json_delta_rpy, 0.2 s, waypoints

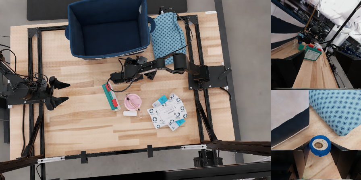R 101 -151 34, 53 -31 -79, -50 -86 0, 48. L -50 240 204, 2 -100 1, -85 -1 53, 80. Camera -298 -73 1479, 18 -2 -98, -9 -100 0

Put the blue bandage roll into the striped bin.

{"right": {"position": {"x": -0.3, "y": -0.5, "z": 0.2}, "rotation": {"roll": 0.1, "pitch": -0.4, "yaw": 0.6}, "grip": 0.04}, "left": {"position": {"x": 0.1, "y": 0.0, "z": 0.0}}}
